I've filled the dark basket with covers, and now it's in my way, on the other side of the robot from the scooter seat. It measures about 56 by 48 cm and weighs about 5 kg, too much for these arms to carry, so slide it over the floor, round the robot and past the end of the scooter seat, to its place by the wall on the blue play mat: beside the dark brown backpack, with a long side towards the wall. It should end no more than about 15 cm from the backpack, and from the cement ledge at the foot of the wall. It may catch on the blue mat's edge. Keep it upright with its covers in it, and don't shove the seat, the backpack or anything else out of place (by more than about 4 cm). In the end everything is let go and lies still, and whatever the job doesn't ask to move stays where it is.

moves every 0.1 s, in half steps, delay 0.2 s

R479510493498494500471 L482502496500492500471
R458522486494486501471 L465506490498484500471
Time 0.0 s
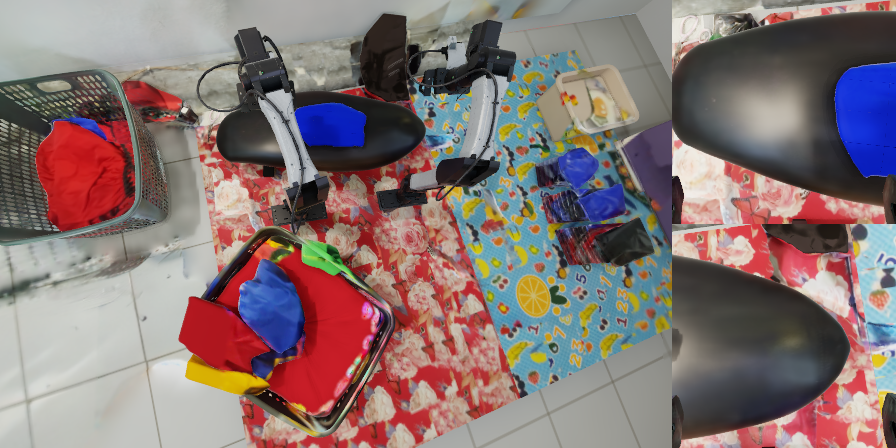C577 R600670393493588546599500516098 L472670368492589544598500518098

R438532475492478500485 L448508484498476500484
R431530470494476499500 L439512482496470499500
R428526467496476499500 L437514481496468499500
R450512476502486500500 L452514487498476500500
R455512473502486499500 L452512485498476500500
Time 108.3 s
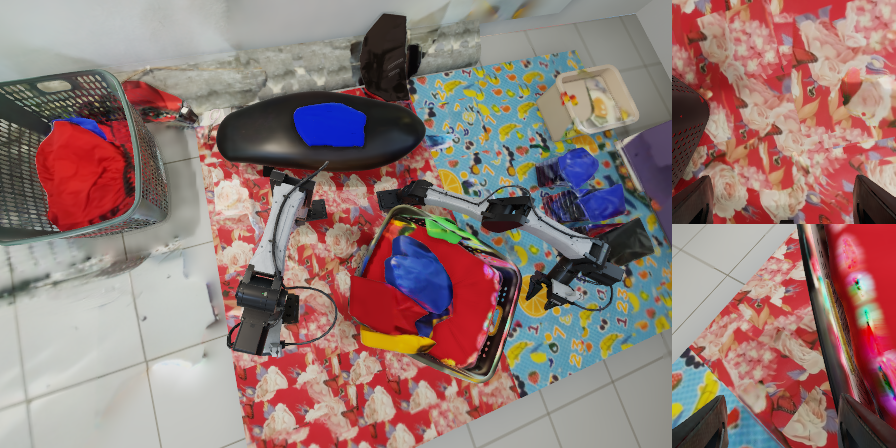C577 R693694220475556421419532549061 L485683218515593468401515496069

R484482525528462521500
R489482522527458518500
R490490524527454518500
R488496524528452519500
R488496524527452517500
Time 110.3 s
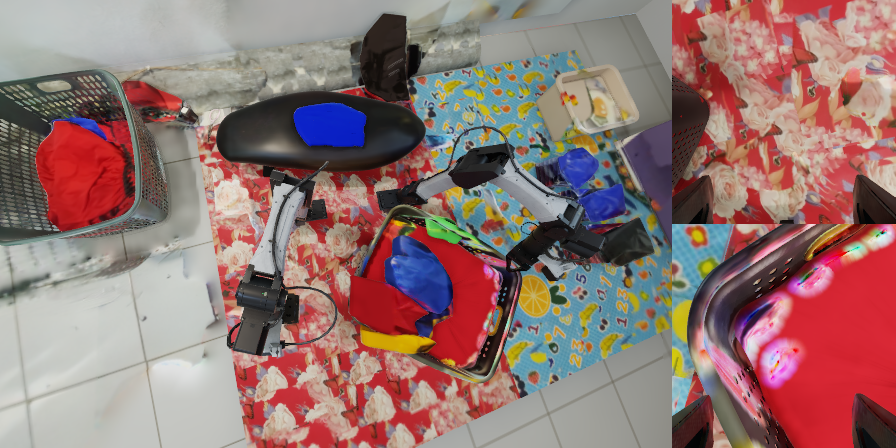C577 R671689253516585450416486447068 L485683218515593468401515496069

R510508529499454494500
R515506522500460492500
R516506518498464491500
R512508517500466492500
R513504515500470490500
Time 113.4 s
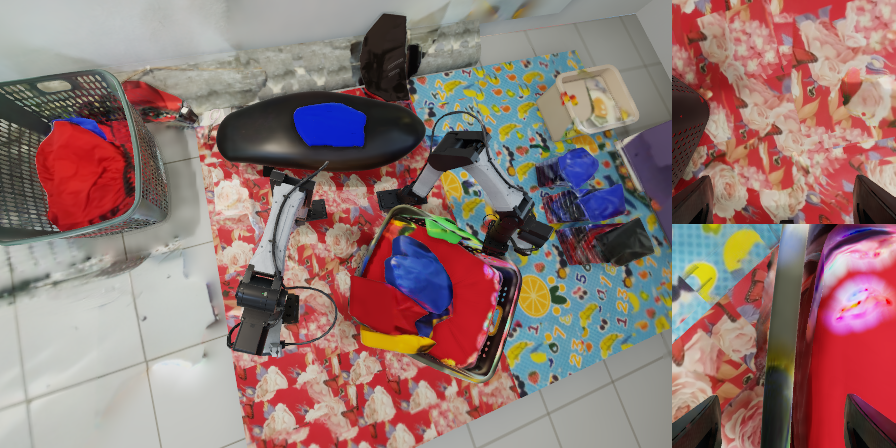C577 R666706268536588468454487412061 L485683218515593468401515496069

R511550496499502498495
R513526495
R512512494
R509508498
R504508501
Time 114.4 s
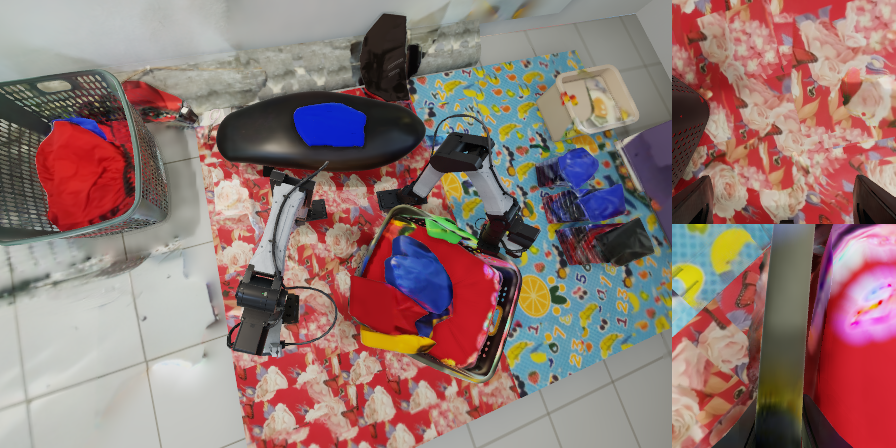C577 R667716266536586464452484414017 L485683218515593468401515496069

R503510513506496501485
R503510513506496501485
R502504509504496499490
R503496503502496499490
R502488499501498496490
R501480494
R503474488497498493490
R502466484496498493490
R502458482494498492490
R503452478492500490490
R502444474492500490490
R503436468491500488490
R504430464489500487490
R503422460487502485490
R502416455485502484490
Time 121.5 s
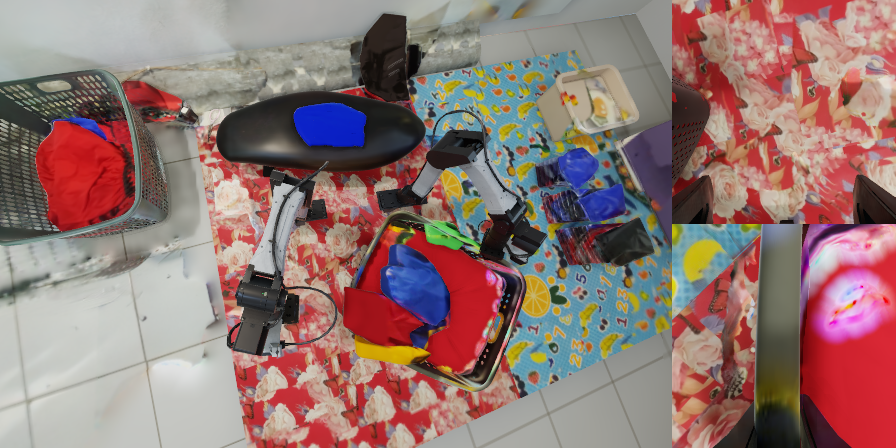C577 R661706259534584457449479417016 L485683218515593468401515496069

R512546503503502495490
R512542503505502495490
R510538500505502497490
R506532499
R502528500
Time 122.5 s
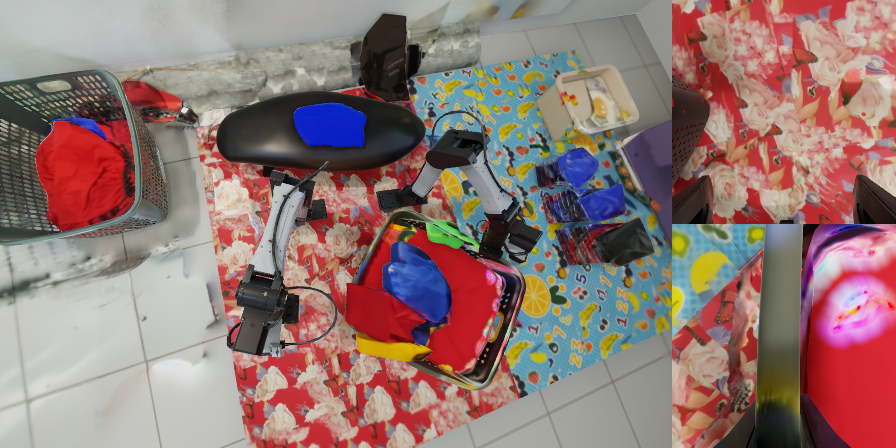C577 R664709260539581456448480417016 L485683218515593468401515496069

R492518500505502505490
R492516500504500507490
R489516502504500507490
R489516502504500507490
R489514502504500507490
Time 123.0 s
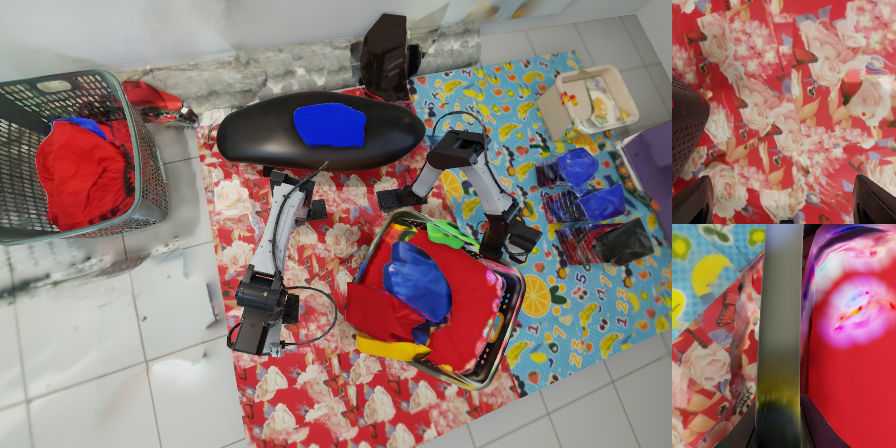C577 R665709260539581457448481417016 L485683218515593468401515496069

R487514501503500507490
R494514499505498505490
R503516495506496501490
R511516490507494497490
R515514487507492496490
R515510487505492495490
R518508486505490495490
R522506485503490495490
R525502481503490495490
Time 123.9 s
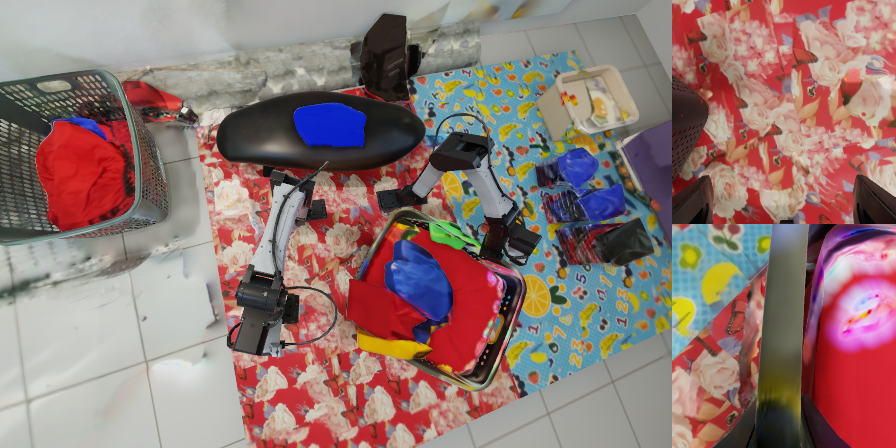C577 R668711259543581459447486416016 L485683218515593468401515496069

R527498482501490496490
R529496482499490496490
R535494481497490493490
R539494482496490493490
R543492481496488493490
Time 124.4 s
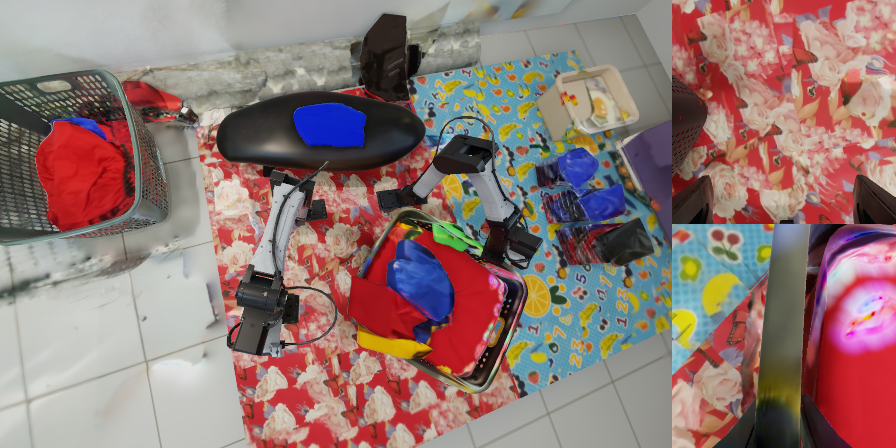C577 R670711256545580459445488417016 L485683218515593468401515496069

R547492482494488490490
R549488483492488490490
R553486486492486490490
R555482484491486488490
R557478483491486488490
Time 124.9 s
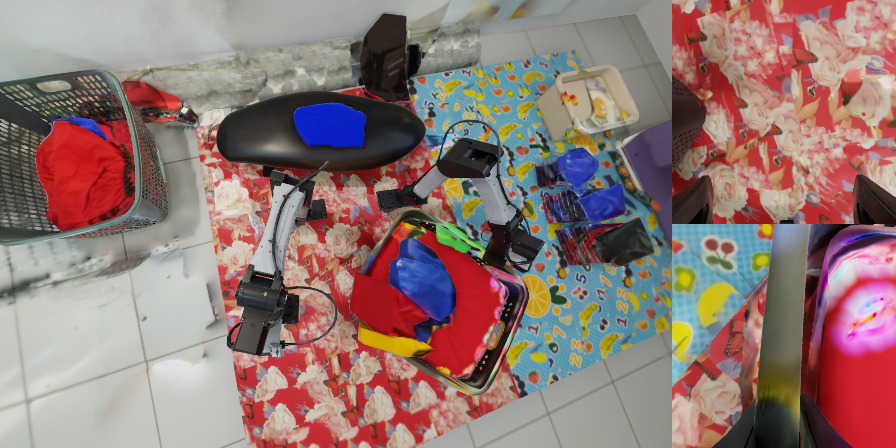C577 R673713254544579457442488419017 L485683218515593468401515496069

R561474483489484485490
R564470482490484483490
R567466485488484481490
R573462484488484481490
R579460486488484479490
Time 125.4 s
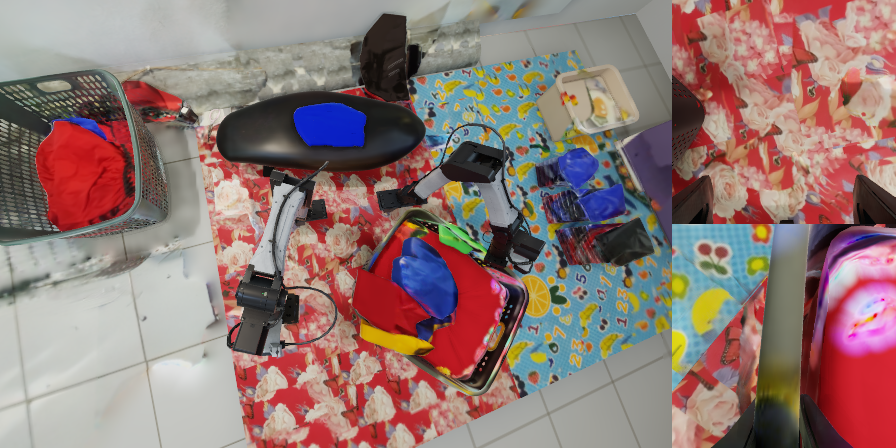C577 R676715252543578454440487421017 L485683218515593468401515496069

R588460485487484478490
R593460487487484476490
R597460490489484477490
R602460493489484475490
R608460496491484475490
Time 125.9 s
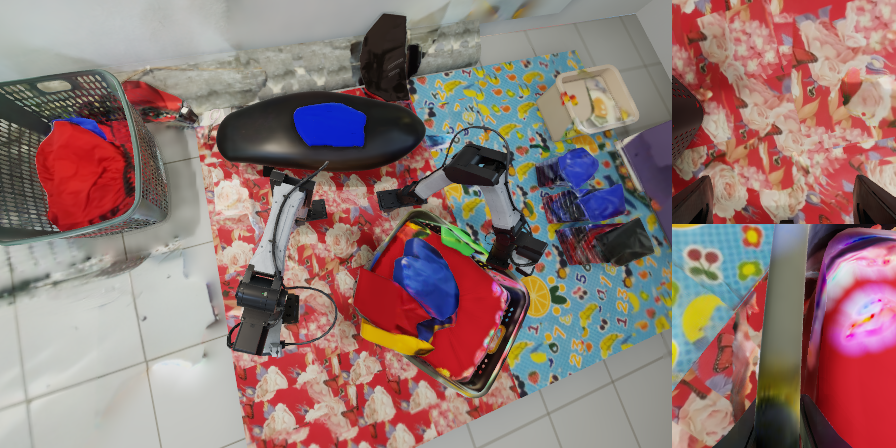C577 R677715249540577451438484423017 L485683218515593468401515496069

R500500500500500500490
R500500500
R501500504
R504502509
R507494506500496498490
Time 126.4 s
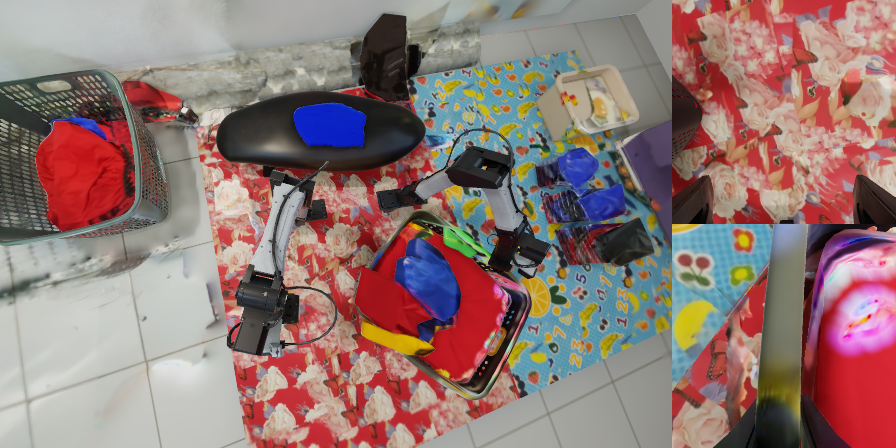C577 R679715248539577449436482425016 L485683218515593468401515496069

R512484503499496496490
R515478499497494495490
R519470498496494493490
R522462495494494492490
R527454492494494490490
R529448488492494490490
R534440487491494488490
R537432484489494485490
R541424481489492485490
R546416480488492483490
R549410476486492480490
R555404476483490477490
R560398473481490475490
R560394473480490473490
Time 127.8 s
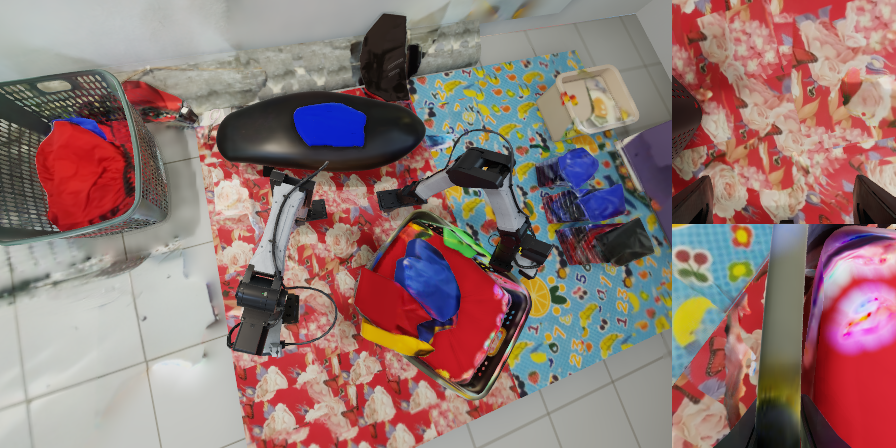C577 R678715247537578450436482425016 L485683218515593468401515496069

R562390471478490472490
R562390473478488472490
R561392475478488472490
R561392477478488472490
R560392479478488472490
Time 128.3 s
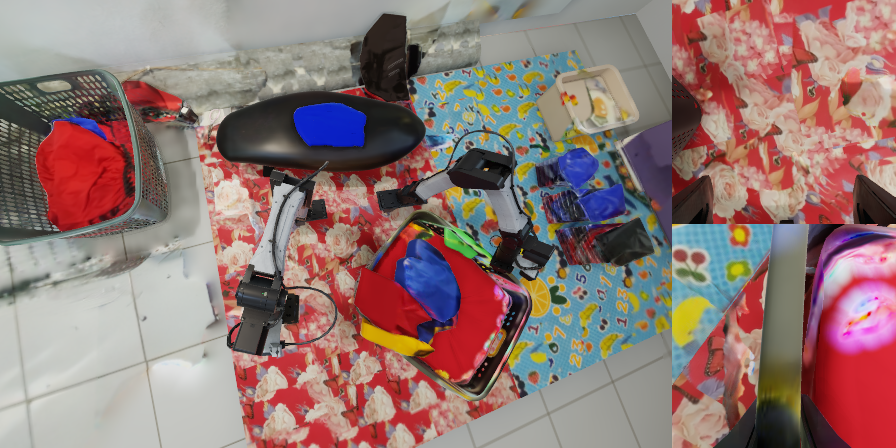C577 R679715246536579450435482426016 L485683218515593468401515496069

R560392479478488472490
R560392479478488472490
R560394479478488472490
R558398479478488472490
R560404481476488470490
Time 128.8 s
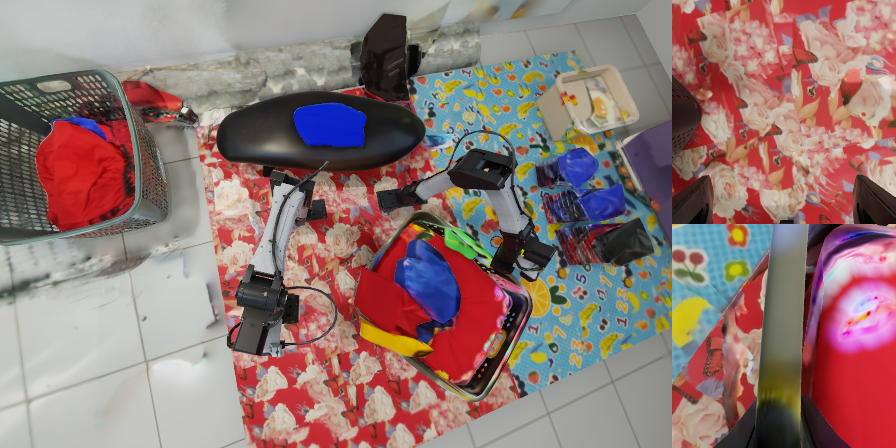C577 R678714246535579450435482426016 L485683218515593468401515496069

R562408482476488470490
R564412482476488470490
R564412482476488470490
R564414482475488467490
R564414480475488467490
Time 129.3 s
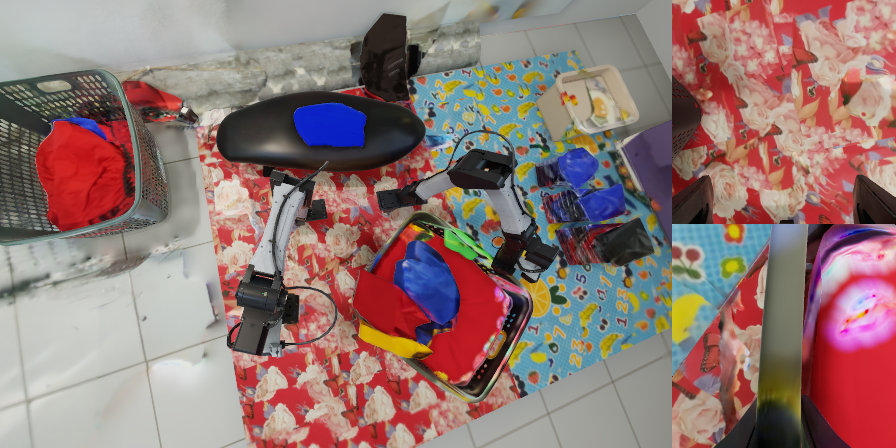C577 R677712245533580451435482426016 L485683218515593468401515496069

R564414480475488467490
R566414480475488467490
R564414480475488467490
R564414480475488467490
R564414480475488467490
R564414480475488467490
R500500500500500500490
hold
R500506502
R497514503
R497514503
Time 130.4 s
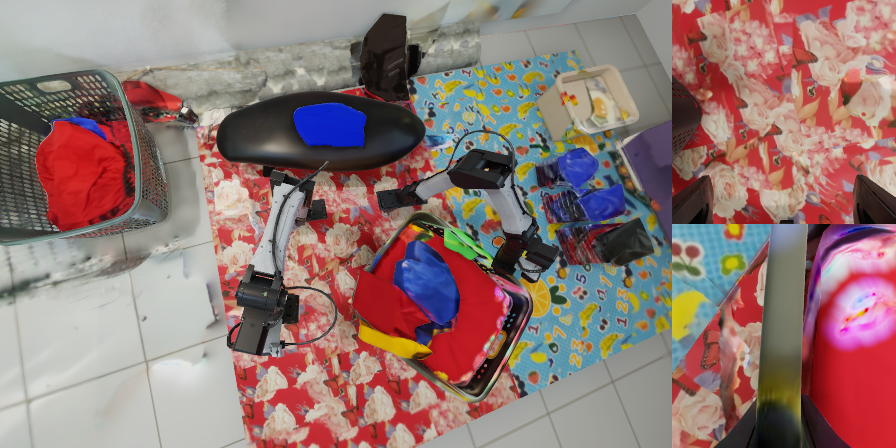C577 R677712245533581451435482426016 L485683218515593468401515496069

R504508501497498495490
R510502500496498491490
R515496497494496488490
R522490495493496486490
R528486494491496484490
R533480491490494481490
R540474489489494477490
R546468488487492474490
R551462485486492472490
R557456483484490470490
R564450482483490467490
R569444479481490465490
R577442477481490465490
R584440472480492462490
R591440470480492462490
R597436471480492464490
R601434472480492464490
R602432475480492464490
R605430481480490464490
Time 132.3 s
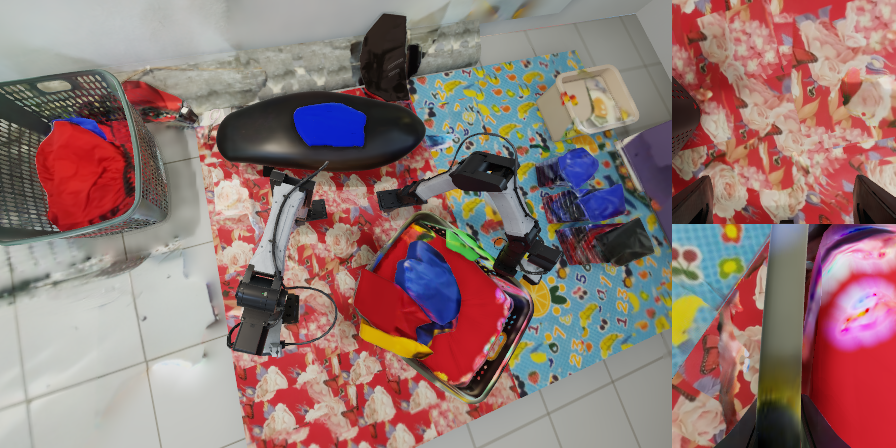C577 R679713243532581451434482427016 L485683218515593468401515496069

R606426486480488464490
R609424488480486464490
R610422493480486464490
R614420496480484464490
R615418500480482464490
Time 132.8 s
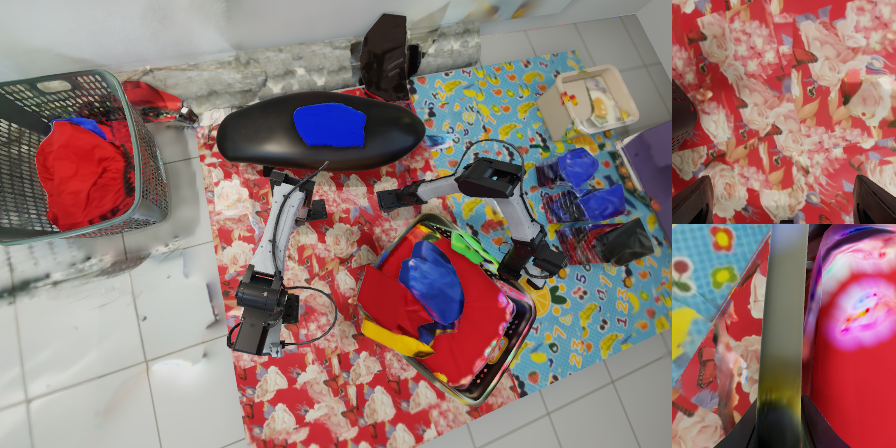C577 R683713240529581449430481431016 L485683218515593468401515496069

R618416503478482462490
R619414507478480462490
R621412508478480462490
R614412506478480462490
R616410506478480462490
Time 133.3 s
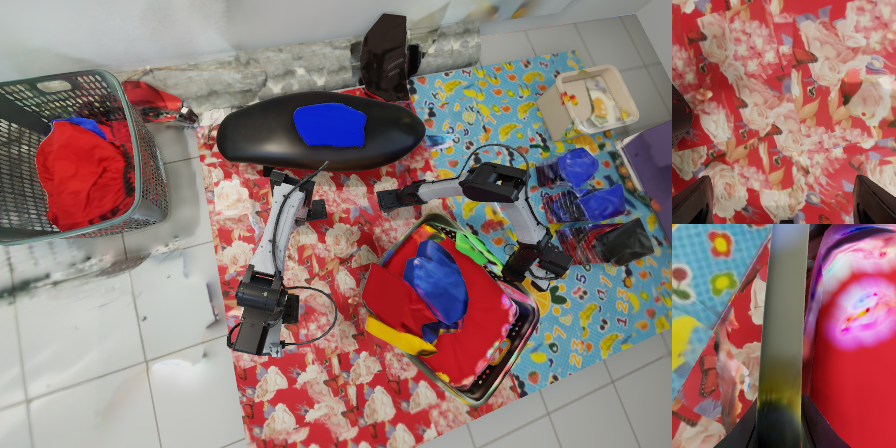C577 R687714239527581448429481432016 L485683218515593468401515496069

R615410508478480462490
R619410507478480462490
R613410508478480462490
R615408510478480462490
R616408513478480462490
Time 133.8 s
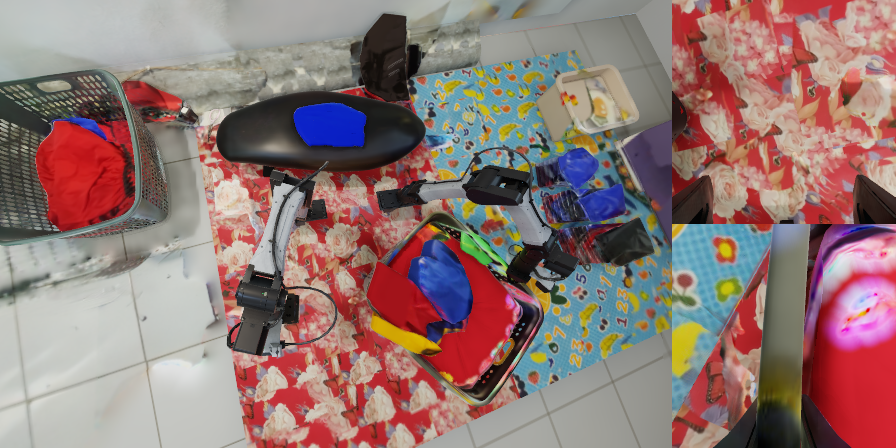C577 R691714238527581449429481433016 L485683218515593468401515496069

R619408511478480464490
R612410512478480464490
R614408514476480464490
R611408516476482464490
R616408513476482464490
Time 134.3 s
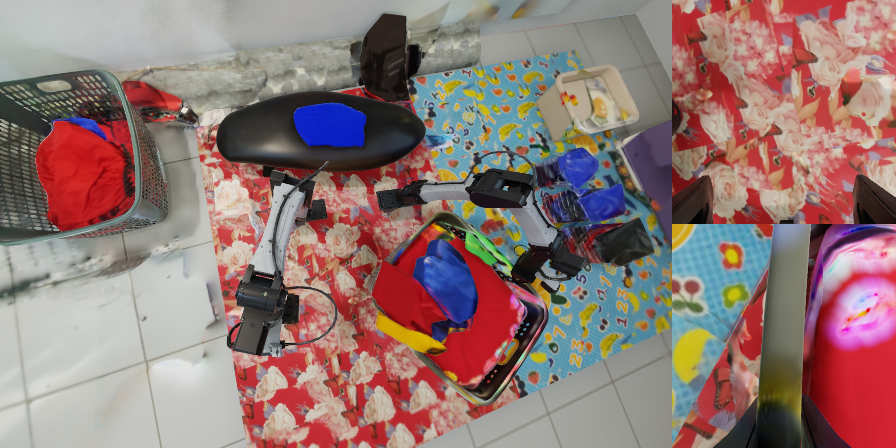C577 R695713238527582449429481433016 L485683218515593468401515496069

R616408513476482464490
R618408515476482464490
R615408517478482464490
R615406517478482462490
R615406518478482462490
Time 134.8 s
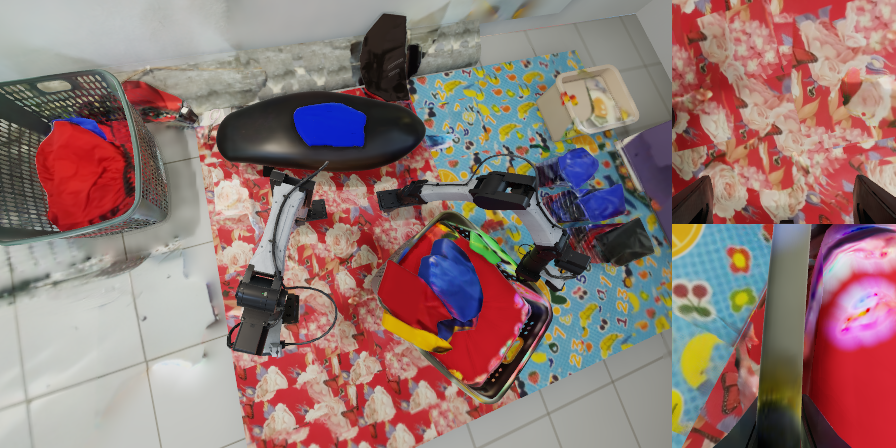C577 R700714239526582449429481433016 L485683218515593468401515496069

R614408522478482464490
R614408522478482464490
R613408524478482464490
R613406526478482464490
R611406526478482464490
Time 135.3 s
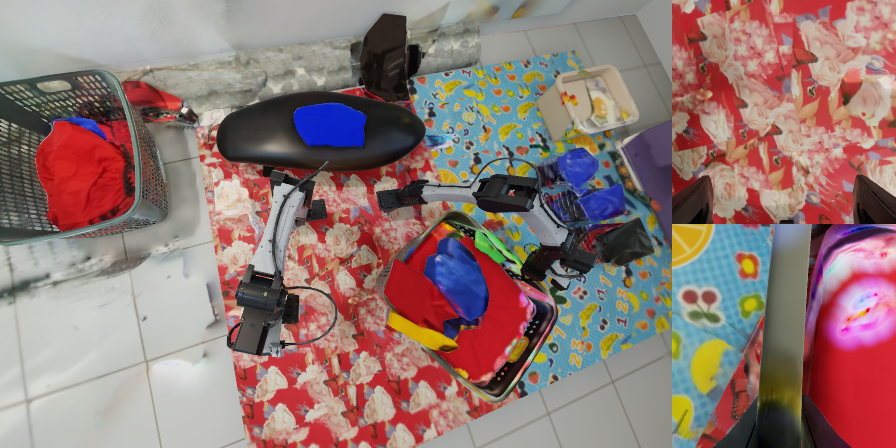C577 R706714240526582449429481432016 L485683218515593468401515496069

R611406528478482462490
R609406527478482462490
R609406527478484462490
R609406527478484462490
R608406529478484462490
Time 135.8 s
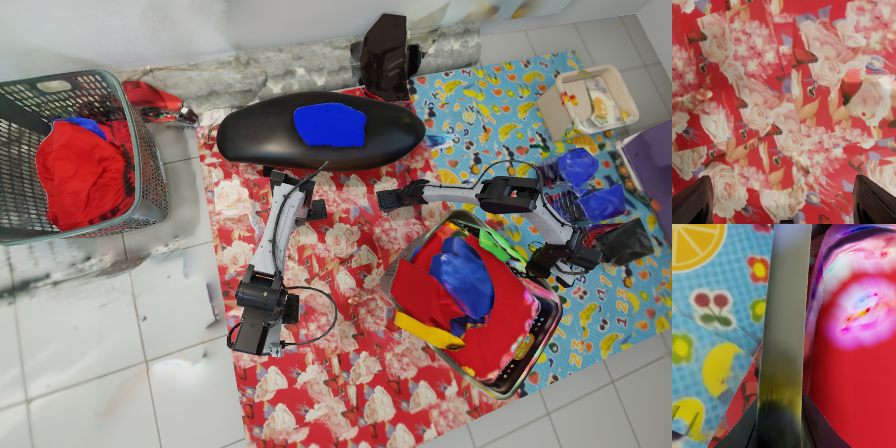C577 R710714242527582449430480431016 L485683218515593468401515496069

R607404533478482462490
R609404536478482462490
R601402532478484462490
R601402532478484462490
R599402531478484462490
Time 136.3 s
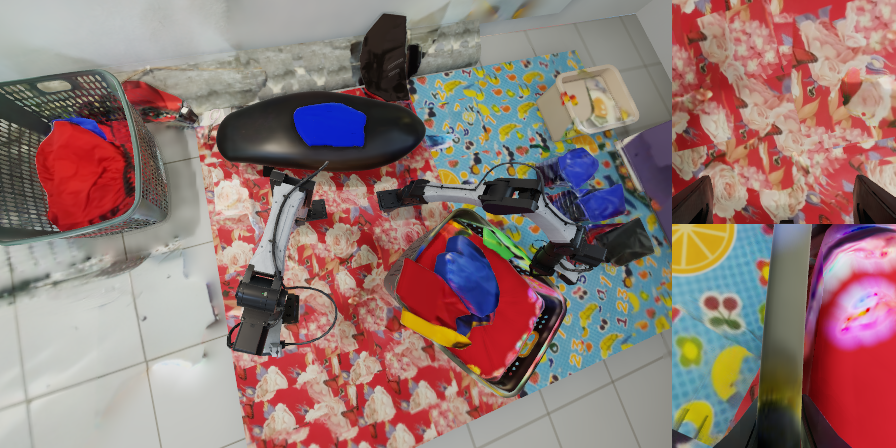C577 R715714244527582450431480431016 L485683218515593468401515496069

R601404532480484462490
R585402522480484462490
R571400512480484462490
R562398508480486462490
R555396502478486462490
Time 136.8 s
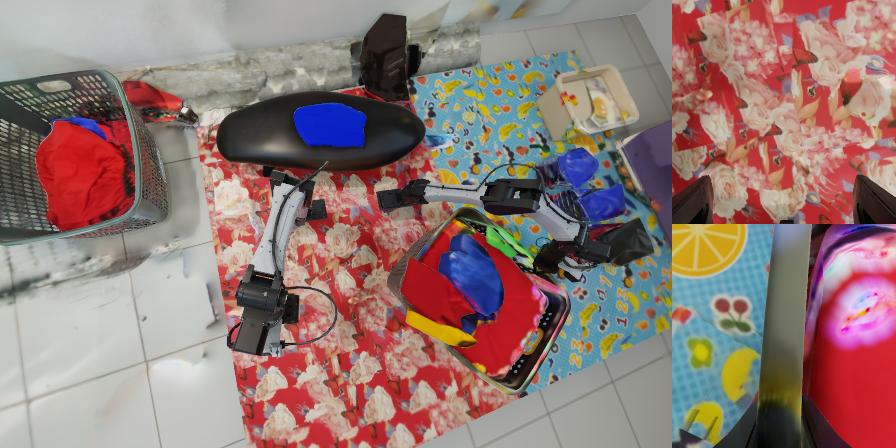C577 R719714246528582450432480430016 L485683218515593468401515496069

R551396500478486462490
R546394496478486462490
R543394493478486462490
R537392490478486462490
R533392489478486462490
R533392489478486462490
R533392489478486464490
R533392491478486464490
R533392491478486464490
R533392491480486464490
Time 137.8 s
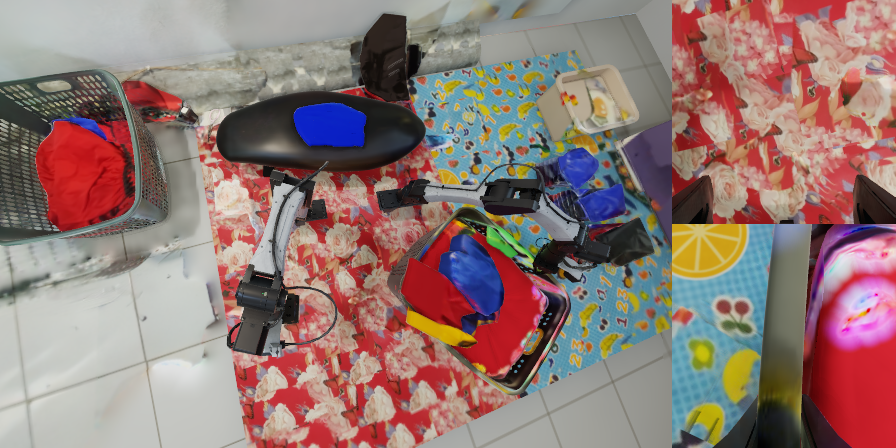C577 R719714246528582450432481429016 L485683218515593468401515496069

R533392491480486464490
R533394491479486466490
R535396490477488466490
R542404489477490468490
R548410487477492468490
R554416482477494468490
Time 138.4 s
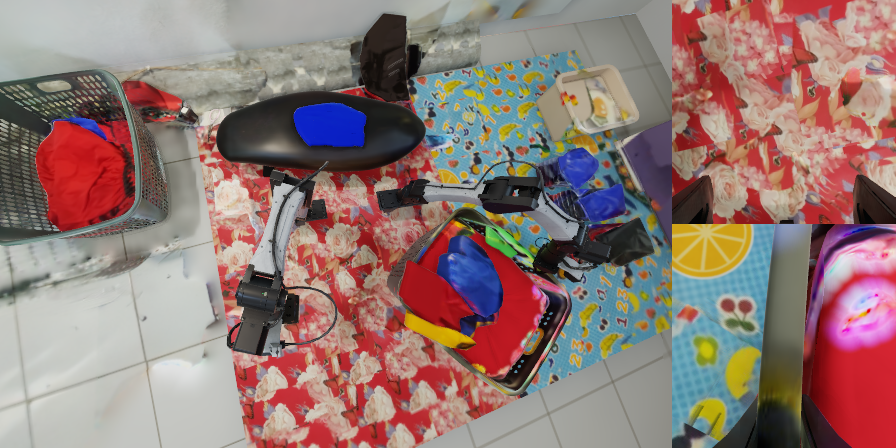C577 R717712247531582452433483427016 L485683218515593468401515496069

R554416480477494468490
R556416480477494468490
R554418480477494468490
R554418480477494468490
R556418480477494468490
R554418480477496468490
R556418480477496468490
R554418480477496468490
R500500500500500500490
hold
R509500504
R521502509
R528504513
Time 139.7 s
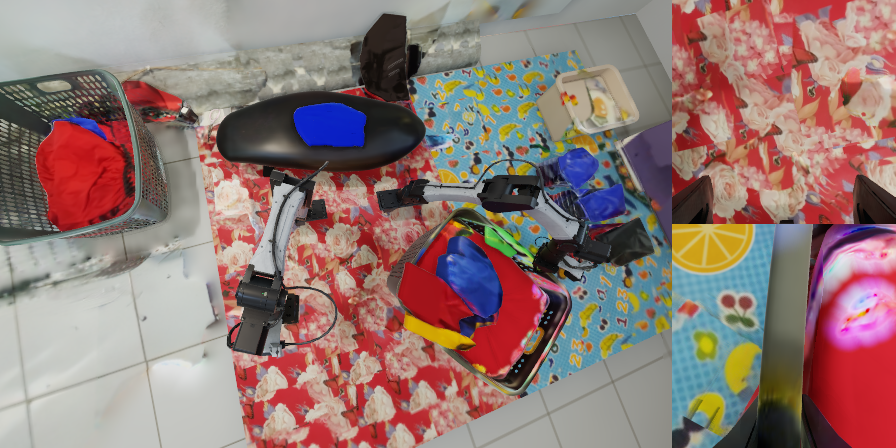C577 R716711248531582453434483427016 L485683218515593468401515496069

R537506519
R544508523
R552510524
R561510522497502493490
R571512523498504489490
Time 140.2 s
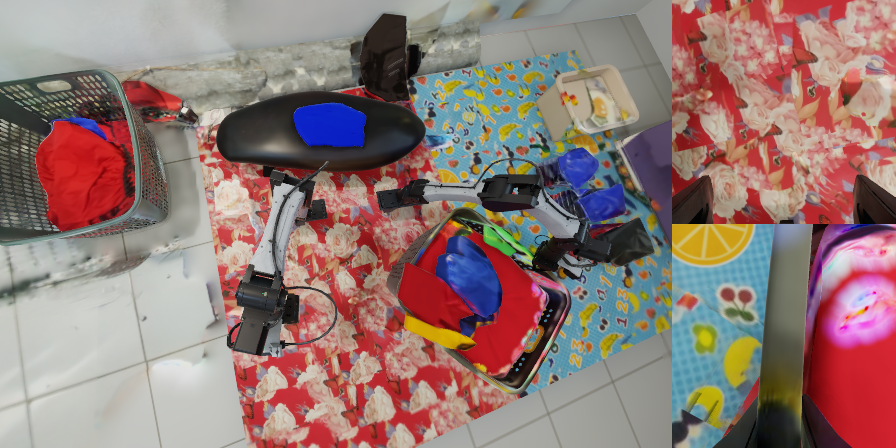C577 R715711250529584453436481426016 L485683218515593468401515496069

R583514521497504487490
R594520522496504483490
R597526523496506483490
R597528523496506483490
R588526512496508481490
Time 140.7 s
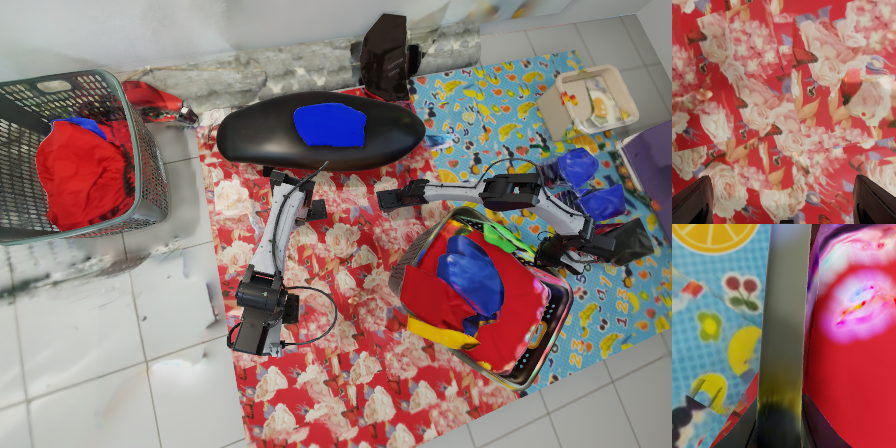C577 R716710253527585455438479424017 L485683218515593468401515496069

R577524506496510481490
R570522500496510481490
R567522495496512481490
R567522495496512481490
R573516496495510478490
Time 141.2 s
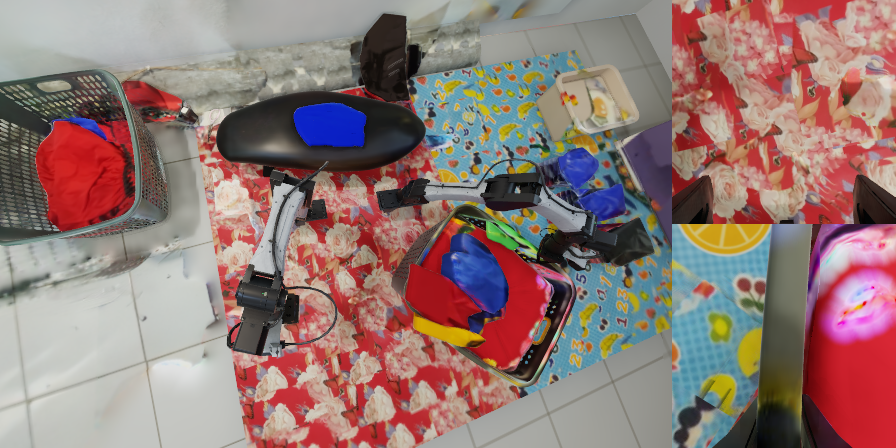C577 R720711256527585455440479423017 L485683218515593468401515496069

R579510496494510474490
R585504495492508472490
R592498495491508467490
R597492496490506465490
R606486496489506460490
R610482495487504458490
R616476496486502454490
R622470496485502451490
R628464495485502449490
R634458496484500447490
R638454497482500445490
R640452498481500442490
R637454495480502444490
R639454495480502444490
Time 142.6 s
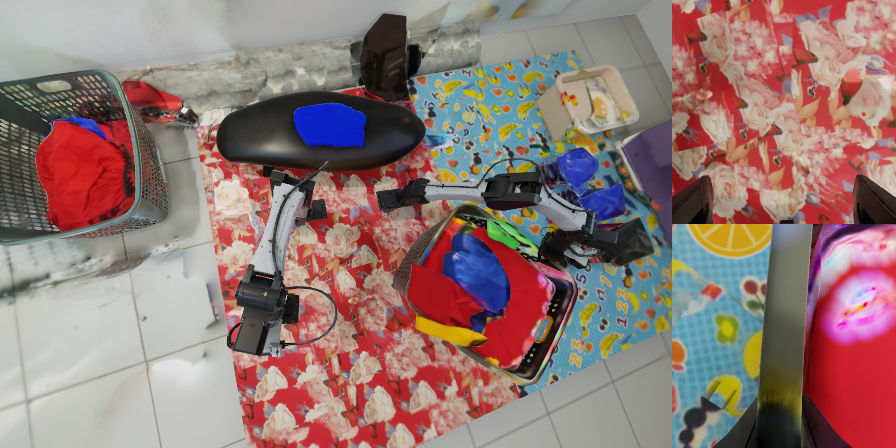C577 R722711258529585456441480422017 L485683218515593468401515496069

R640452498480502444490
R641452496478502444490
R641450496478502444490
R636450490478504444490
R638448491478504444490
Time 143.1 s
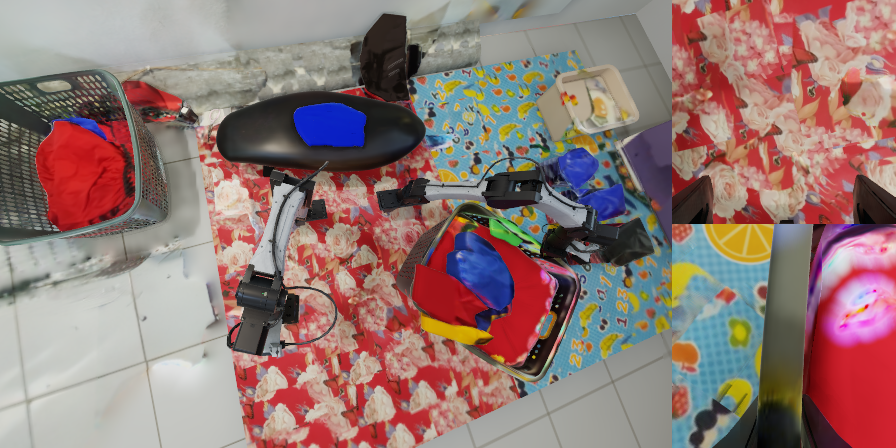C577 R725711261533584457443481420017 L485683218515593468401515496069

R639446493478504444490
R636444490478504444490
R637442493478504444490
R638440497478504444490
R633440492478504444490
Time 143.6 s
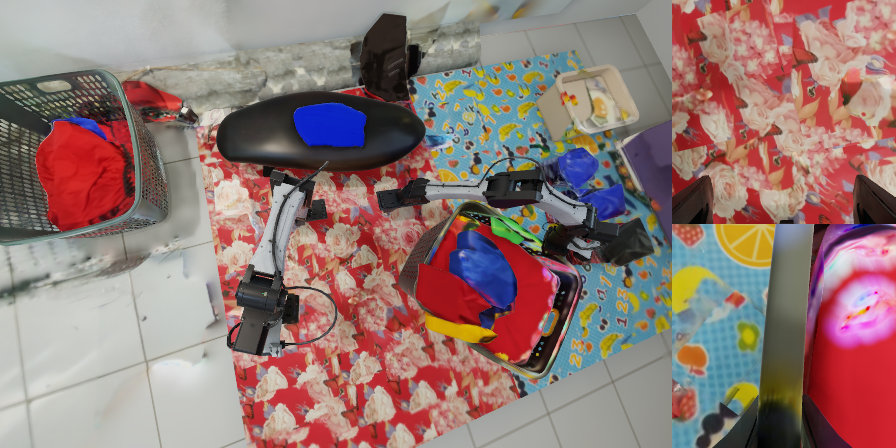C577 R728712264535584457445482419017 L485683218515593468401515496069

R634438496478504444490
R634438498480504444490
R631438493480504444490
R630436495480504446490
R631436500480504446490
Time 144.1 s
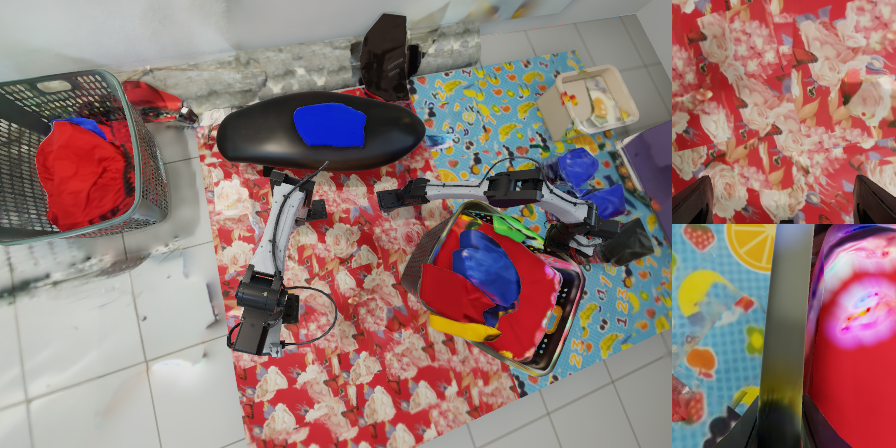C577 R731712266536583458446482418017 L485683218515593468401515496069

R633436504480504446490
R632438508482502446490
R629436511481502448490
R627436511481502448490
R624438512483502449490
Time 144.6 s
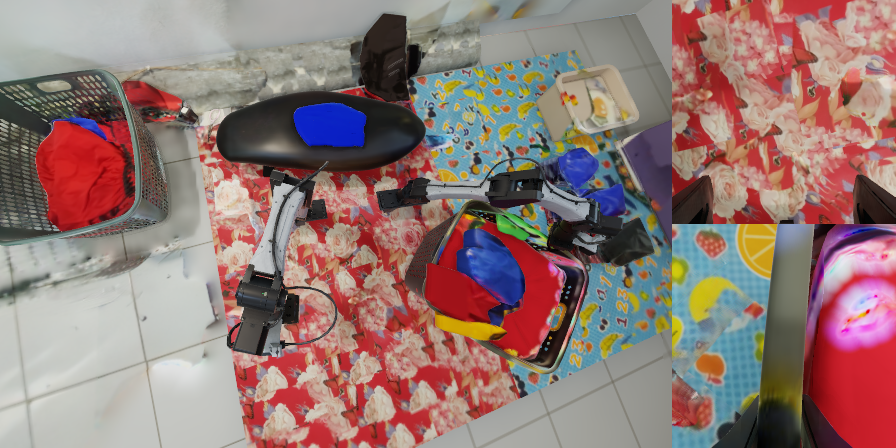C577 R734711268538582458447482417017 L485683218515593468401515496069

R622440514483504451490
R621442512483504451490
R618444513483506451490
R614446514483506451490
R612446512484506453490
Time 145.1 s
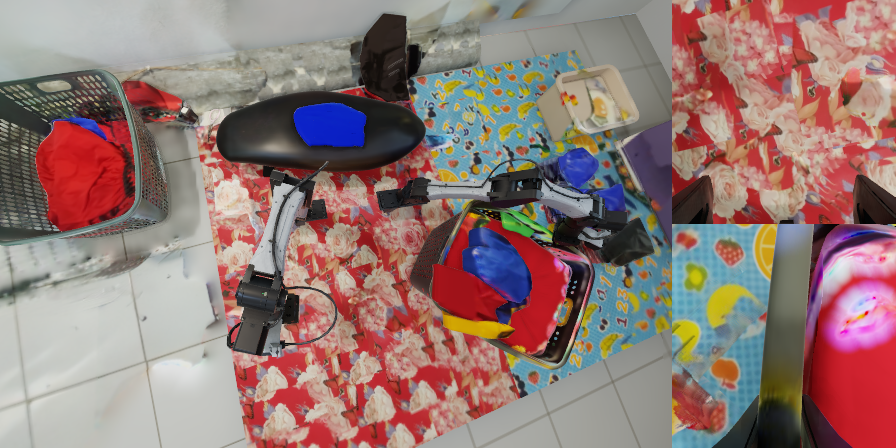C577 R739710272541582460450483415017 L485683218515593468401515496069

R612448512484508453490
R610448513484508453490
R607450517484508453490
R604450520484508453490
R604450520486508454490
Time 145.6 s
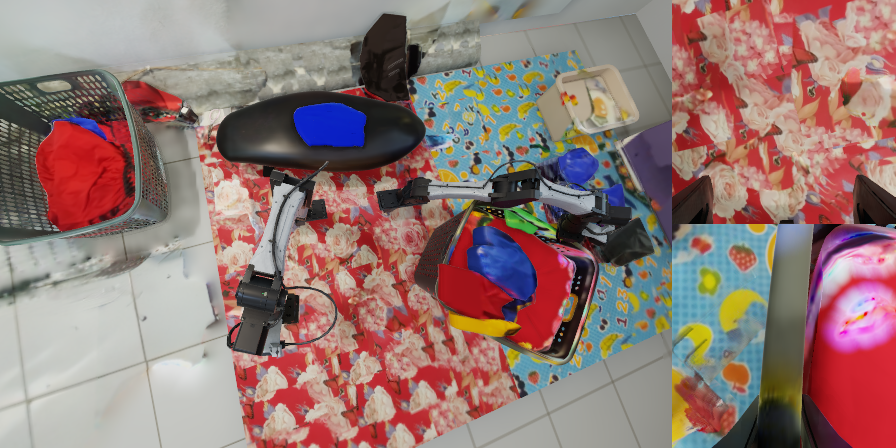C577 R744709276543581461453483413017 L485683218515593468401515496069

R602450520486508454490
R602452520486508454490
R598454521486508454490
R595454522486508454490
R595456522488508454490
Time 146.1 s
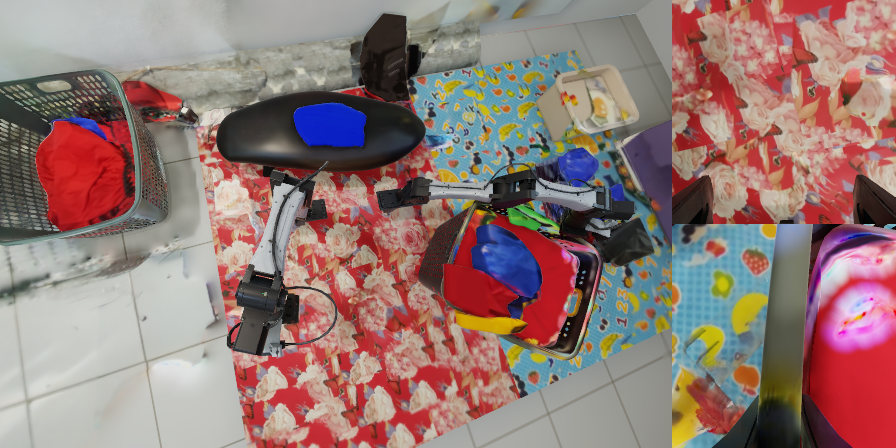C577 R748709280544581462455483412017 L485683218515593468401515496069

R595456522488508454490
R597458525488508454490
R596460527487508452490
R594458522489508452490
R593458515489510450490
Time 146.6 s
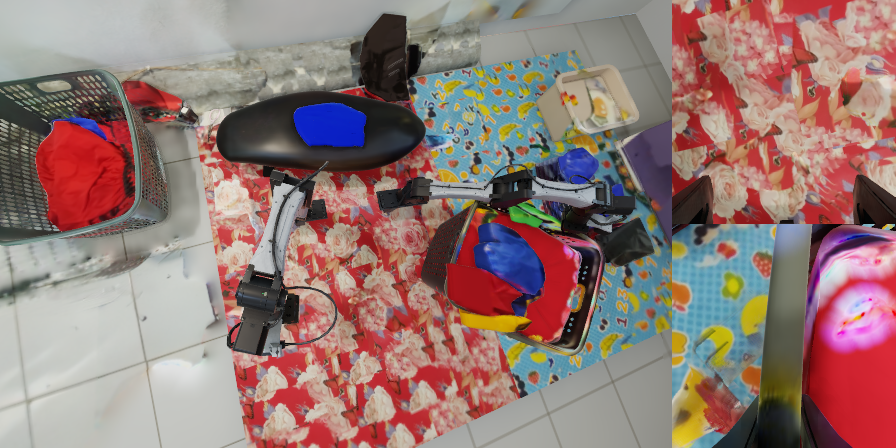C577 R749708284545581462458482411017 L485683218515593468401515496069

R590456511489510450490
R589456506489510450490
R589456504489512450490
R589456504491512451490
R589456504491510451490
R589456504491510451490
R589456504489510450490
R589456504489512450490
R589456504491510451490
R589456504491512451490
R589456504491510451490
R589456504489512450490
R500500500500500500490
hold
R499500494
R496500483
R501494488497500493490
R508488494496498489490
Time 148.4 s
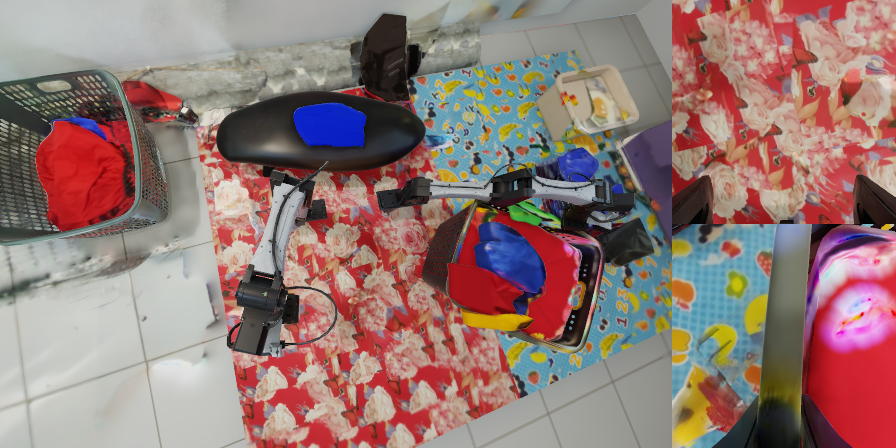C577 R750709286546581462459482411017 L485683218515593468401515496069

R513484495495498485490
R521480497494498480490
R531478499493498478490
R537472500492498473490
R542470504490498471490
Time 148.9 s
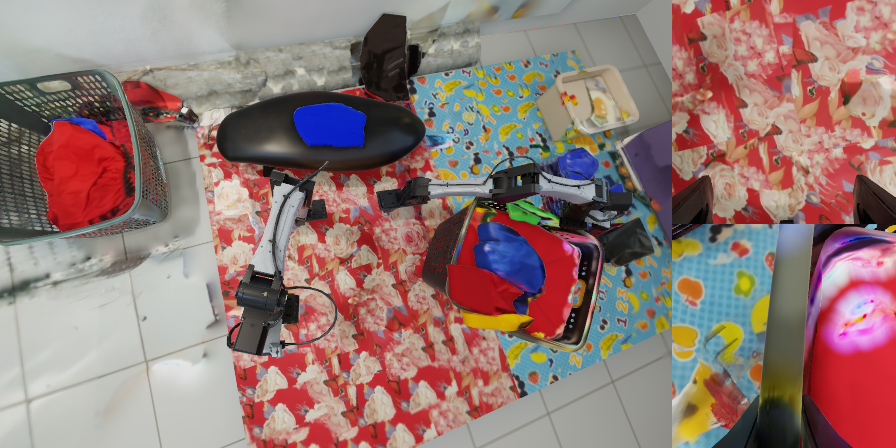C577 R749709288548580465462483409017 L485683218515593468401515496069

R546464507489498467490
R545460510491496469490
R544456512491496467490
R544452514493496468490
R541450518493496470490
